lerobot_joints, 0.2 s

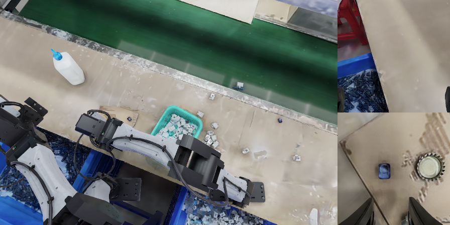R joints 70 129 103 -46 5 12, 195 238 41, 19 26 -95, 83 -56 2, 34. L joints 51 66 44 -14 0 0, 227 505 183, 51 63 -58, 77 -63 0, 97. Camera 48 20 814, 30 1 -96, 2 -100 0
{"right_j1.pos": 69.5, "right_j2.pos": 128.7, "right_j3.pos": 102.6, "right_j4.pos": -45.8, "right_j5.pos": 5.4, "right_j6.pos": 12.0, "right_grip.pos": 34, "left_j1.pos": 50.7, "left_j2.pos": 65.7, "left_j3.pos": 43.7, "left_j4.pos": -13.6, "left_j5.pos": -0.2, "left_j6.pos": -0.1, "left_grip.pos": 99}

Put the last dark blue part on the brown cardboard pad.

{"right_j1.pos": 67.5, "right_j2.pos": 117.4, "right_j3.pos": 97.9, "right_j4.pos": -46.8, "right_j5.pos": 5.8, "right_j6.pos": 12.4, "right_grip.pos": 35, "left_j1.pos": 50.7, "left_j2.pos": 65.7, "left_j3.pos": 43.7, "left_j4.pos": -13.6, "left_j5.pos": -0.2, "left_j6.pos": -0.1, "left_grip.pos": 100}
